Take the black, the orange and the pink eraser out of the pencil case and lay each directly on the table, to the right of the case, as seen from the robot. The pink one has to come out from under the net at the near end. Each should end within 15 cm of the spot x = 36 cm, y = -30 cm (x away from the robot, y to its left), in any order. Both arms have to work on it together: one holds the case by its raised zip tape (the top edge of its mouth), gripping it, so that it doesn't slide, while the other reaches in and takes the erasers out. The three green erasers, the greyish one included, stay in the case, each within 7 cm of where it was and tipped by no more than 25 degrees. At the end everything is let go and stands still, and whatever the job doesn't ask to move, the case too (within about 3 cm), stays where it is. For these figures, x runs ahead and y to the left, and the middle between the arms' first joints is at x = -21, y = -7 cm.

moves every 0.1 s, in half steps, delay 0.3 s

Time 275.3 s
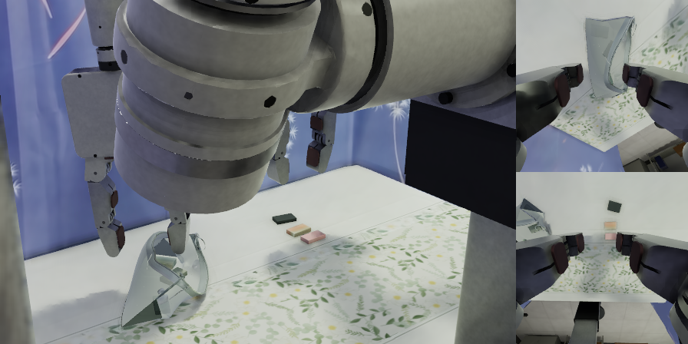C522 R519608524498600504581500558075e600473519 L458623481509600499599491489097e492475426

L500500500500500500507
hold
hold
L500500500500500500506
hold
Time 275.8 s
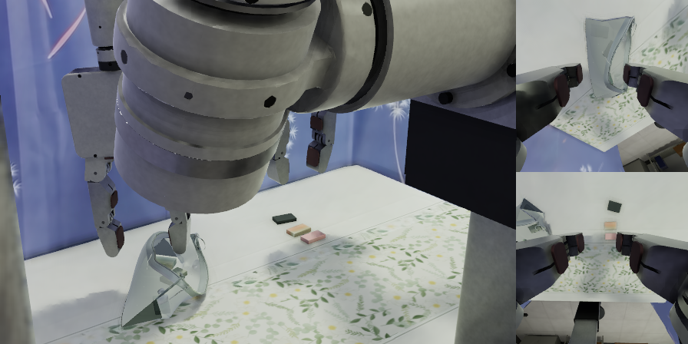C522 R519608524498600504581500558075e600473519 L458623481509600499599491489095e492475426

hold
L500500500500500500507
hold
hold
hold
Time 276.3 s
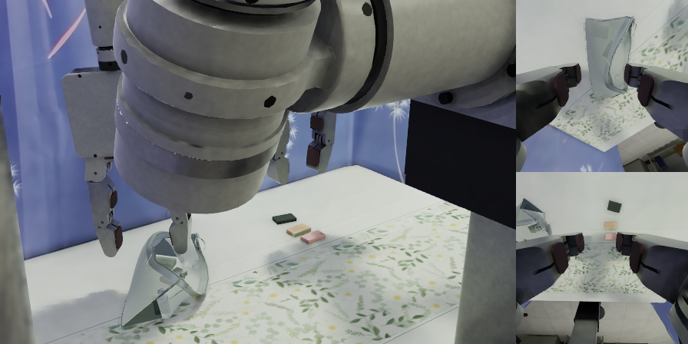C522 R519608524498600504581500558075e600473519 L458623481509600499599491489097e492475426

hold
hold
hold
hold
L500500500500500500506
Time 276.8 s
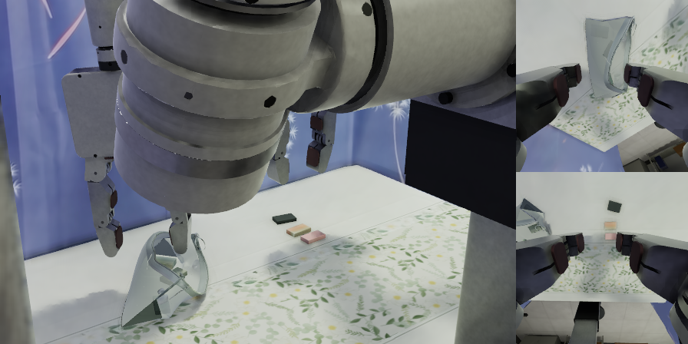C522 R519608524498600504581500558075e600473519 L458623481509600499599491489100e492475426

hold
hold
L500500500500500500507
hold
hold
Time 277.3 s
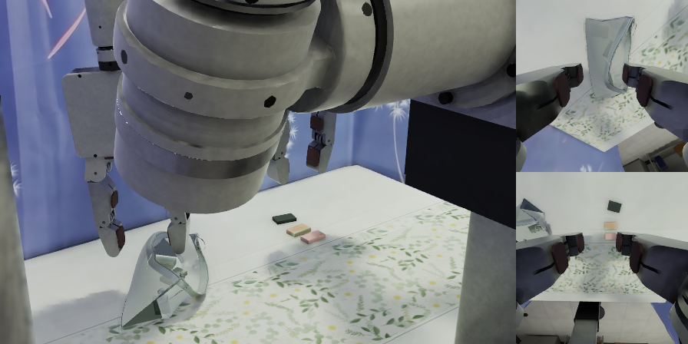C522 R519608524498600504581500558075e600473519 L458623481509600499599491489096e492475426

L500500500500500500507
hold
hold
L500500500500500500508
hold
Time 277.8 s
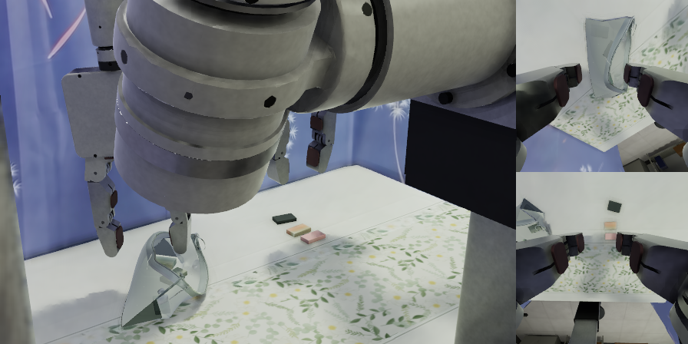C522 R519608524498600504581500558075e600473519 L458623481509600499599491489095e492475426

hold
L500500500500500500507
hold
hold
L499486502500500500507
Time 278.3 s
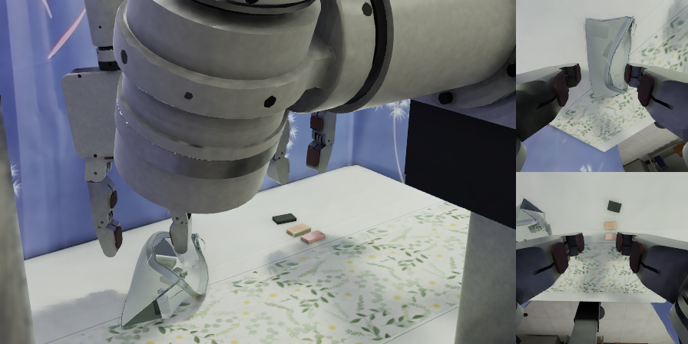C522 R519608524498600504581500558075e600473519 L458623481509600499599491489099e492475426

L499470502
L498448506
L497432508501500503506
L495424514
L496424517502500504500
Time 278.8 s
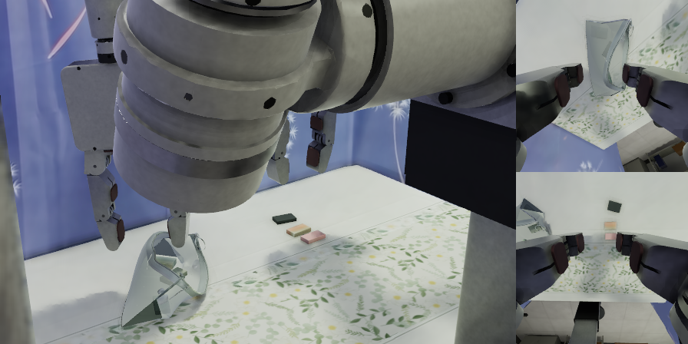C522 R519608524498600504581500558075e600473519 L459619481509600499599491489096e492474425

L496436517
L497446515499500504500
L499464509e512500501
L498480506
L498492503502500501495
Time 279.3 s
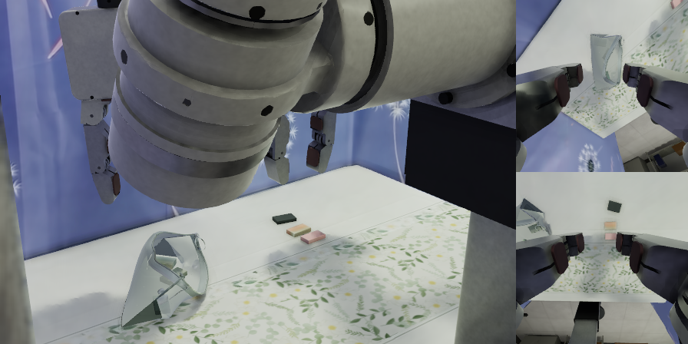C522 R519608524498600504581500558075e600473519 L458601485506600499599494490093e495468422

hold
L501498498500500500512
L501500498
L500500500500500500505
hold
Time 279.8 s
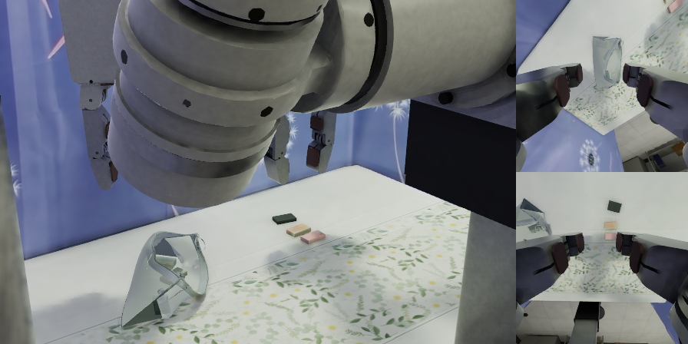C522 R519608524498600504581500558075e600473519 L457597485505600499599495490091e496468422

hold
hold
L500500500500500500505
hold
hold
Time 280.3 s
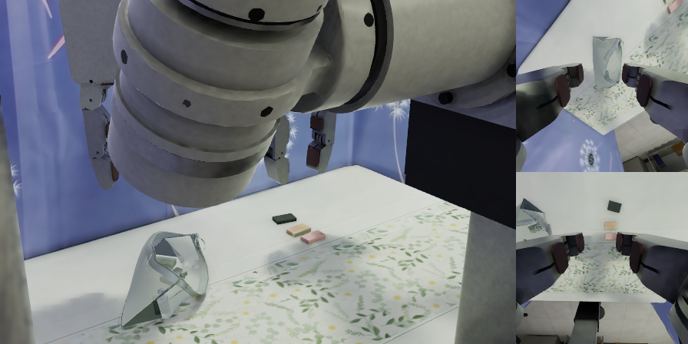C522 R519608524498600504581500558075e600473519 L457597485505600499599495490092e496468422

L500500500500500500505
hold
hold
hold
hold
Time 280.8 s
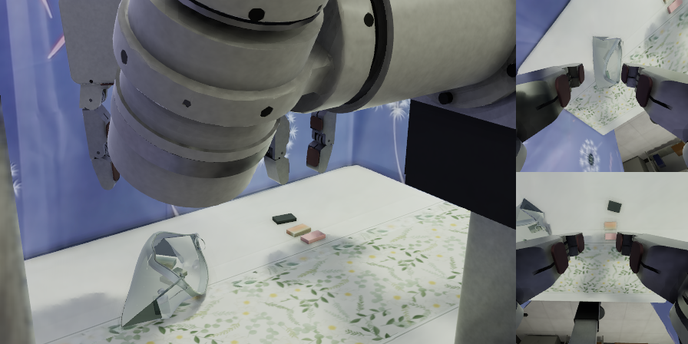C522 R519608524498600504581500558075e600473519 L457597485505600499599495490090e496468422

hold
hold
hold
hold
hold
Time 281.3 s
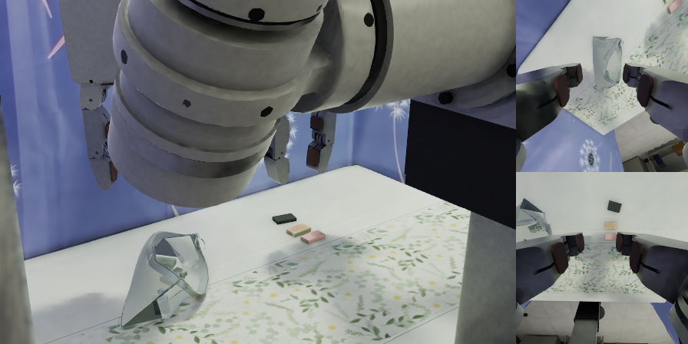C522 R519608524498600504581500558075e600473519 L457597485505600499599495490091e496468422

hold
hold
hold
hold
hold
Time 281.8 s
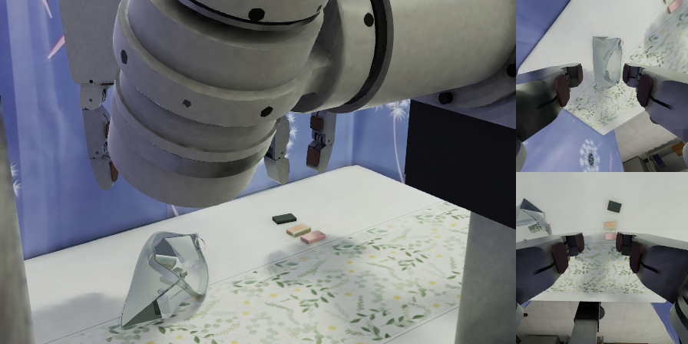C522 R519608524498600504581500558075e600473519 L457597485505600499599495490094e496468422

hold
hold
hold
hold
hold
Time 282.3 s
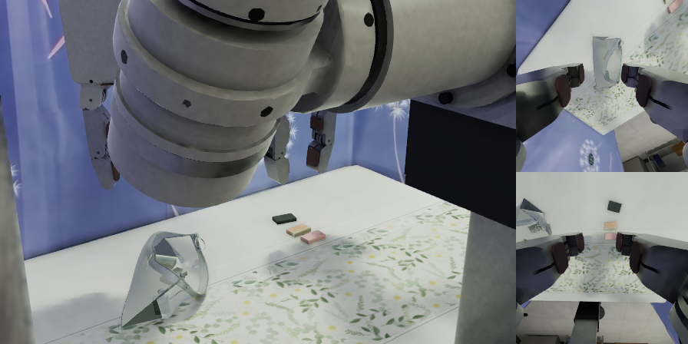C522 R519608524498600504581500558075e600473519 L457597485505600499599495490090e496468422

L500500500500500500505
hold
hold
L500500500500500500505
hold
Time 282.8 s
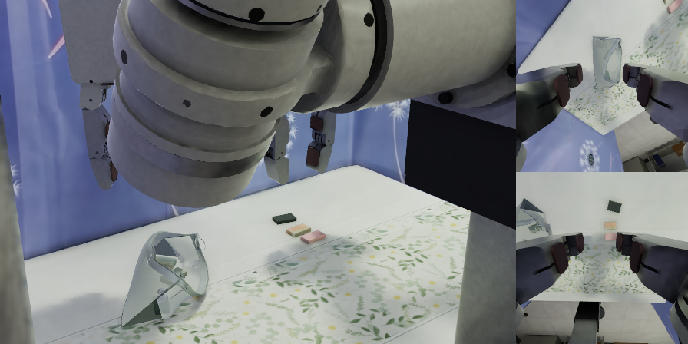C522 R519608524498600504581500558075e600473519 L457597485505600499599495490091e496468422

hold
L500500500500500500505
hold
hold
L500500500500500500505
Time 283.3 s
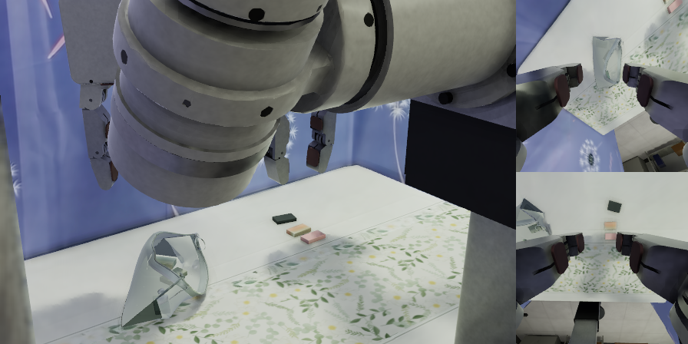C522 R519608524498600504581500558075e600473519 L457597485505600499599495490094e496468422

hold
hold
L500500500500500500505
hold
hold
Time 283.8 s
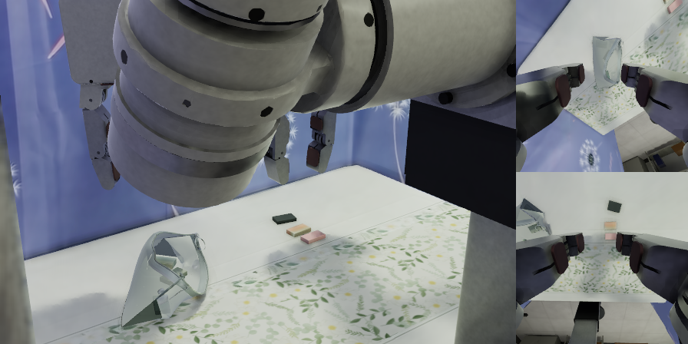C522 R519608524498600504581500558075e600473519 L457597485505600499599495490090e496468422

L500500500500500500507
hold
hold
L500500500500500500506
hold
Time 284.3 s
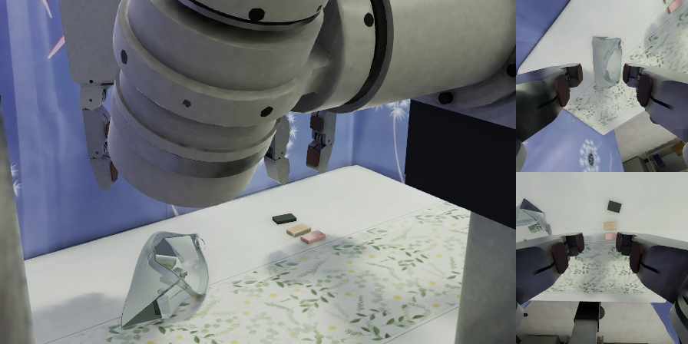C522 R519608524498600504581500558075e600473519 L457597485505600499599495490091e496468422

hold
L500500500500500500505
hold
hold
L500500500500500500506
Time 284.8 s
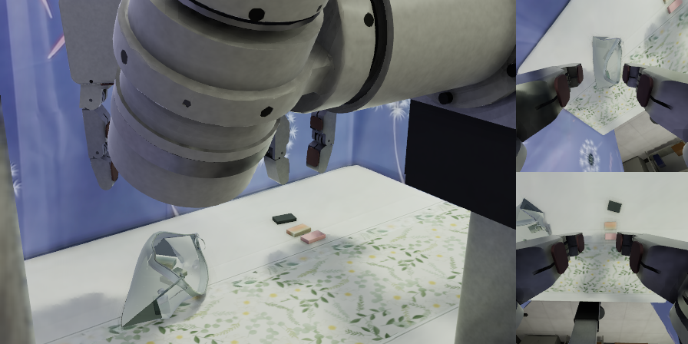C522 R519608524498600504581500558075e600473519 L457597485505600499599495490093e496468422

hold
hold
L500500500500500500507
hold
hold
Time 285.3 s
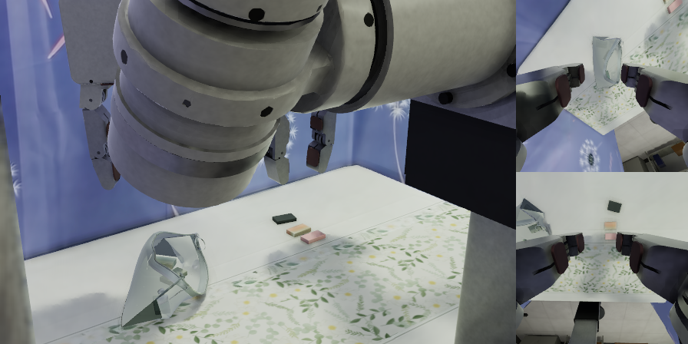C522 R519608524498600504581500558075e600473519 L457597485505600499599495490091e496468422

L500500500500500500507
L500500500
hold
L501500498500500500508
L500500500
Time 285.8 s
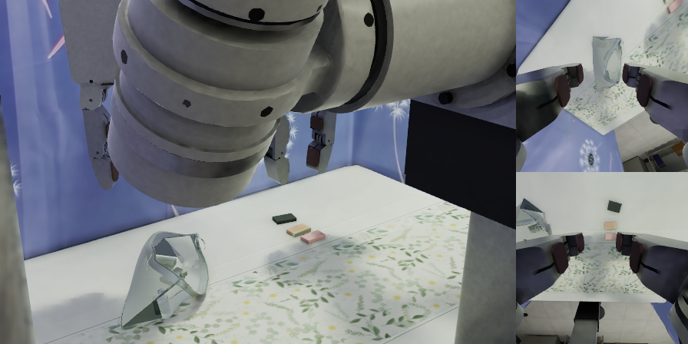C522 R519608524498600504581500558075e600473519 L457597485505600499599495490089e496468422

hold
L500500500500500500507
hold
hold
L500502500500500500509
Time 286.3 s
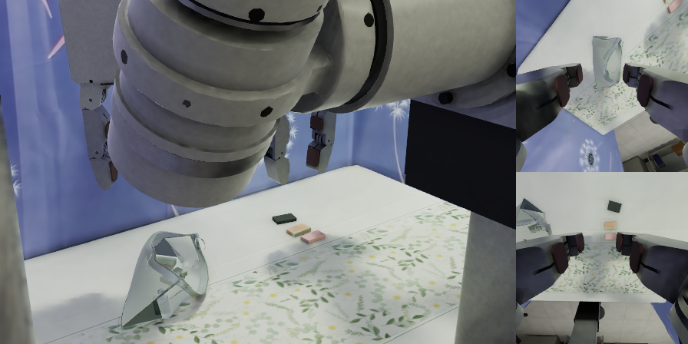C522 R519608524498600504581500558075e600473519 L457597485505600499599495490093e496468422

hold
hold
L500500500500500500507
hold
hold
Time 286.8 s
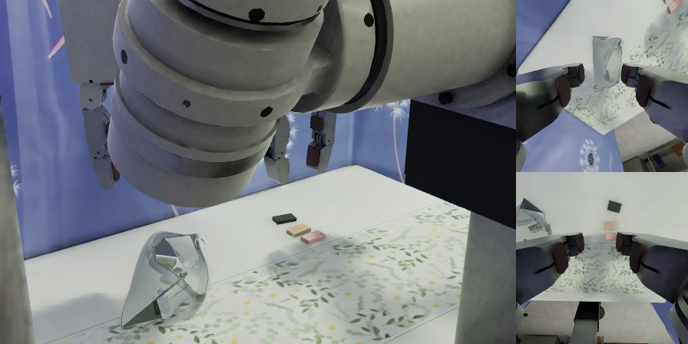C522 R519608524498600504581500558075e600473519 L457597485505600499599495490091e496468422

L500500500500500500508
hold
hold
L500500500500500500507
hold
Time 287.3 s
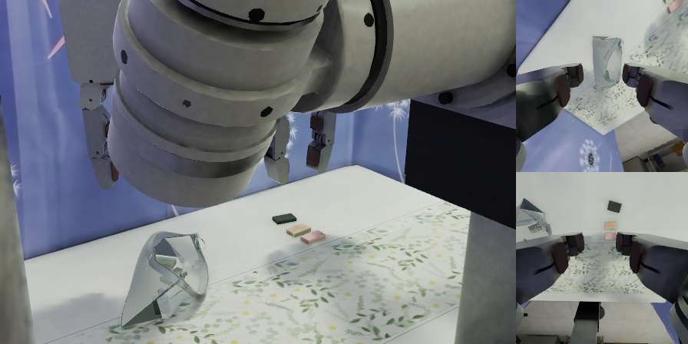C522 R519608524498600504581500558075e600473519 L457597485505600499599495490089e496468422

hold
L500500500500500500509
hold
hold
L500500500500500500507
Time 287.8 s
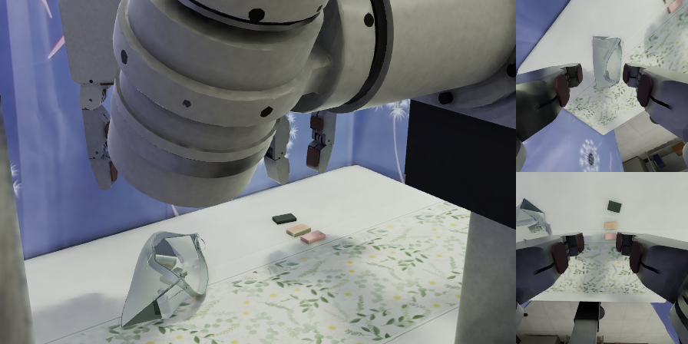C522 R519608524498600504581500558075e600473519 L457597485505600499599495490093e496468422

hold
hold
L500500500500500500507
hold
hold
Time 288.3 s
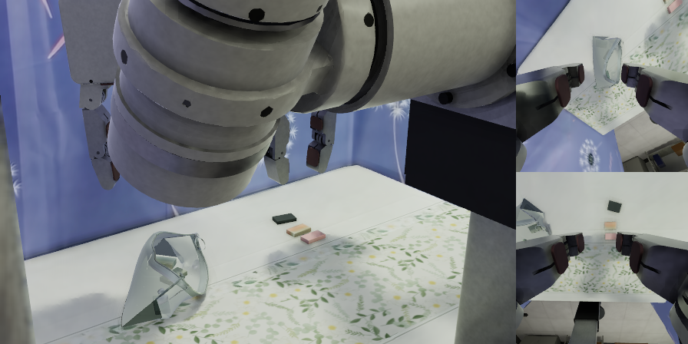C522 R519608524498600504581500558075e600473519 L457597485505600499599495490091e496468422

L500500500500500500508
hold
hold
L500500500500500500508
hold
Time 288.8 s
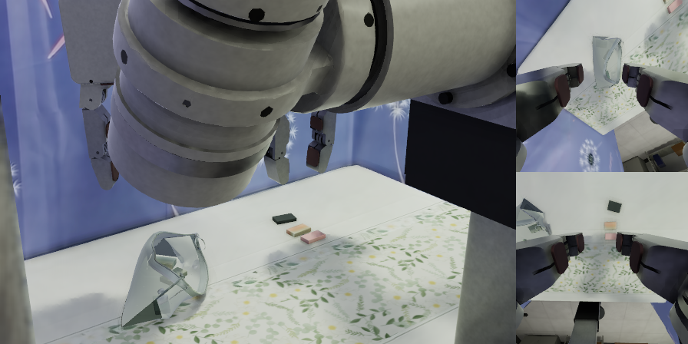C522 R519608524498600504581500558075e600473519 L457597485505600499599495490089e496468422

hold
L500500500500500500508
hold
hold
L500500500500500500508
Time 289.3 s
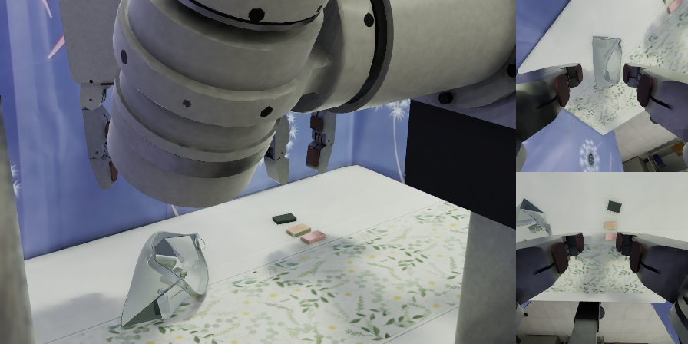C522 R519608524498600504581500558075e600473519 L457597485505600499599495490093e496468422

hold
hold
hold
hold
hold
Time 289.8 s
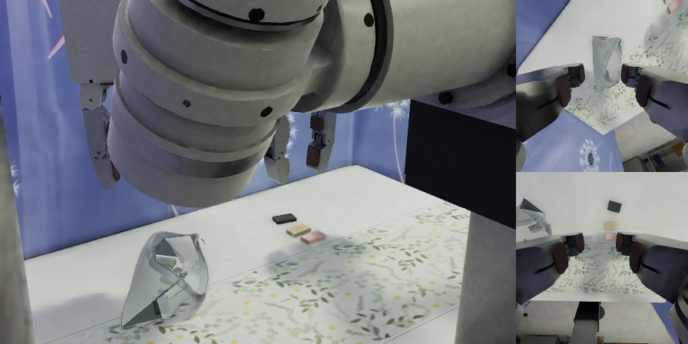C522 R519608524498600504581500558075e600473519 L457597485505600499599495490086e496468422

done
